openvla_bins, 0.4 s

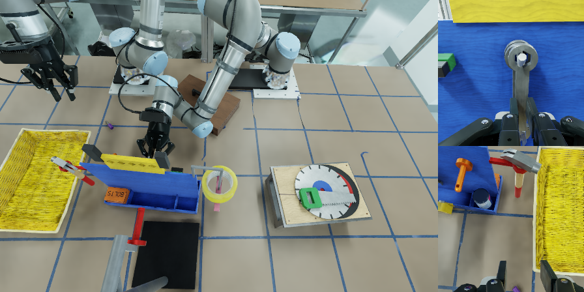R -471 -150 626, -2 75 66, -99 6 -9, 39. L -223 67 686, -11 97 -22, -99 -11 0, 12. Camera 813, 5 -48 -87

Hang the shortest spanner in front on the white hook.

128 128 128 128 128 128 113 128 129 129 125 129 128 0
